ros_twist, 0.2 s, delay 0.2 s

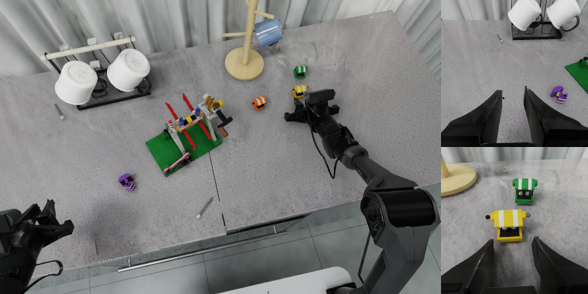R 562 -344 11, 89 1 -46, 1 -100 -2, 44. L 327 339 178, 82 0 -57, 1 -100 1, 25. Camera 141 -2 759, 39 -7 -92, -20 -98 -1

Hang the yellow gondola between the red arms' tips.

right_twist: {linear: {x: 0.023, y: 0.001, z: -0.015}, angular: {x: 0.00, y: 0.00, z: 0.00}}
right_gripper: {position: 0.045}
left_twist: {linear: {x: 0.000, y: 0.000, z: 0.000}, angular: {x: 0.00, y: 0.00, z: 0.00}}
left_gripper: {position: 0.025}
